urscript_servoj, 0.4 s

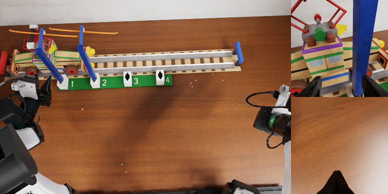R joints -25 63 59 -63 0 -1, 223 -354 185, 35 -16 -92, -42 -91 0, 0. L joints 31 106 35 58 42 13, 422 371 134, 97 -20 -16, -21 -98 -6, 46. Camera 29 22 899, 37 -1 -93, -4 -100 0
servoj([-0.4371, 1.1002, 1.0235, -1.0957, -0.0028, -0.0122]) # right
rq_move(255) # right
servoj([0.5428, 1.8524, 0.6124, 1.0114, 0.7299, 0.2314]) # left
rq_move(129) # left

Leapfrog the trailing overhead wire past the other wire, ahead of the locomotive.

servoj([0.3244, 1.9770, 0.4779, 1.3097, 0.3221, 0.0709]) # left
rq_move(127) # left
